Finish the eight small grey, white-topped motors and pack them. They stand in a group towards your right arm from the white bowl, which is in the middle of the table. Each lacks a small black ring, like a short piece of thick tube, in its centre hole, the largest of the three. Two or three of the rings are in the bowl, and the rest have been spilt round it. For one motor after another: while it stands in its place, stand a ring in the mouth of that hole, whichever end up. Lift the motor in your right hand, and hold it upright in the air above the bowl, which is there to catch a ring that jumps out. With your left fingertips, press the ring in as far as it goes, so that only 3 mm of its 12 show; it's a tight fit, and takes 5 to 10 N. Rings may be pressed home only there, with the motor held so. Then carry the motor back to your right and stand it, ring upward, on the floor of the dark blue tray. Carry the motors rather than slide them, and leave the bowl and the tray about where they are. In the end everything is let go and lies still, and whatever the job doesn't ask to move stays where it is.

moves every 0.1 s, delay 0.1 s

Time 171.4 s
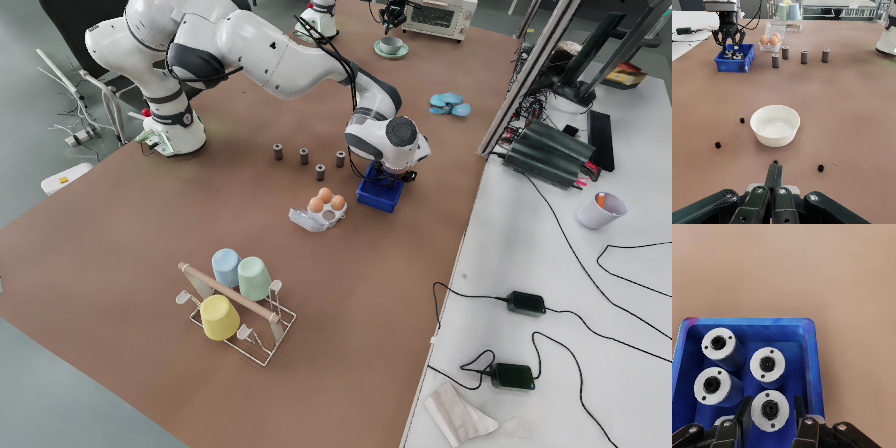C555 R564687423520586546593499462039e444579417 L566647601468550419407499536000e491542647

R496498500
R496498500
R496498500
R496498500
R496498500
R493489499
R491479499
R491463500
R491449501
R492445513
R490448525
R490464548501501503500
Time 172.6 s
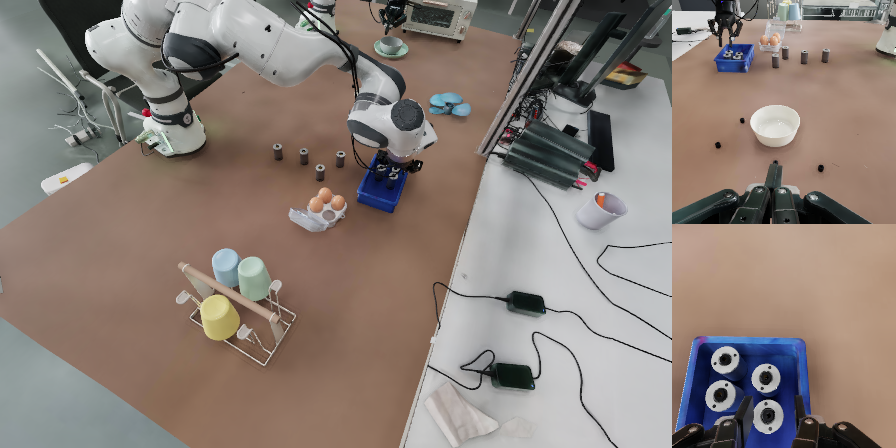C555 R566675425521586546593497463039e443575418 L566647601468550419407499536000e491542647

R491479564501501503500
R492491579501502503500
R494498586500503503500
R494500589500503502500
R494499588499503502500
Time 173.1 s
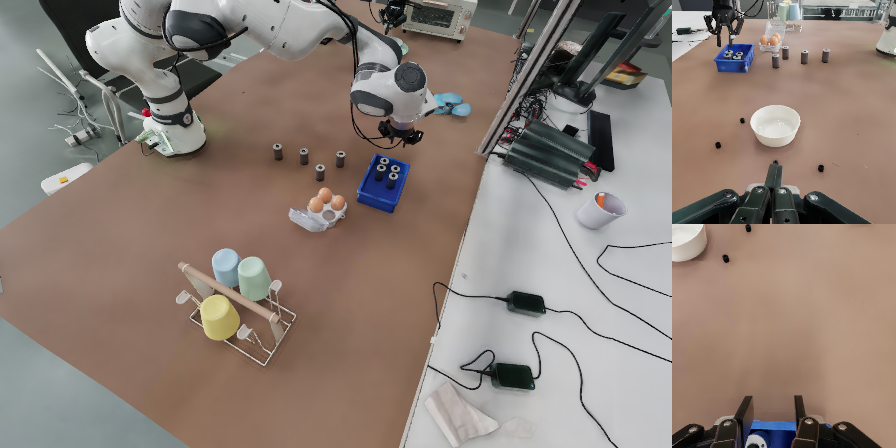C555 R568669451519586547593499464039e443567425 L566647601468550419407500536000e491542647

R493497585499504502500
R494496583499504502500
R494496581499504502500
R495496578499504502500
R496498573498504502500
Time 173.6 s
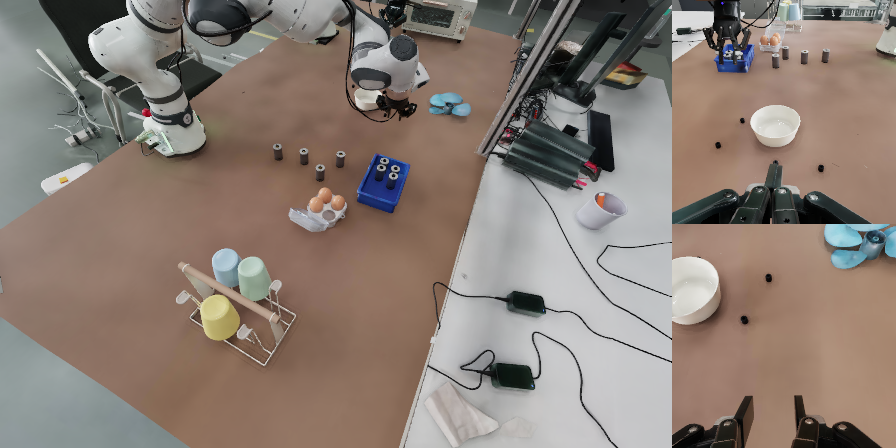C555 R569669489519586548593500463039e448566438 L566647601468550419407500536000e491542647

R498499567498503501500
R500503559497503501500
R502506552497503501500
R505516540497504501500
R507526532498504500500
